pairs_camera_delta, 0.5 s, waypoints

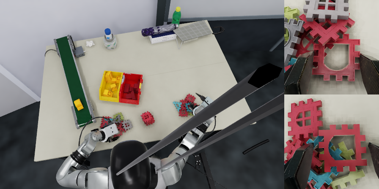R 304 76 1050, 12 -17 98, 76 65 2, 64. L -140 203 1003, 56 0 83, 39 88 -27, 52. Camera 1004, -1 -44 -90

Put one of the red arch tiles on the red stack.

R: rotation rx=-0.2 ry=+0.0 rz=+0.0 grip=-1 | L: position x=+59 y=-62 z=-60 rotation rx=-7.8 ry=+0.0 rz=+1.6 grip=-23
